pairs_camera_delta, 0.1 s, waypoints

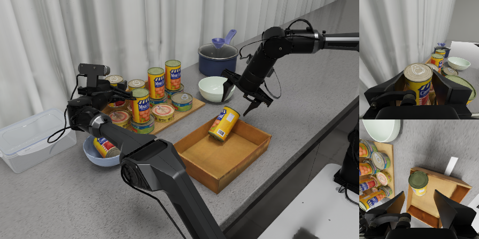R 162 -41 946, -31 67 68, 80 57 -20, 66. L -195 -107 986, 21 -44 87, 98 12 -18, 53. Camera 623, 0 -82 -57

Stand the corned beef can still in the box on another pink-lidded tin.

R: position x=-14 y=+26 z=+27 rotation rx=+1.0 ry=+1.5 rz=-1.9 grip=+1 | L: position x=+0 y=+20 z=+15 rotation rx=+0.8 ry=-0.3 rz=-0.2 grip=-40
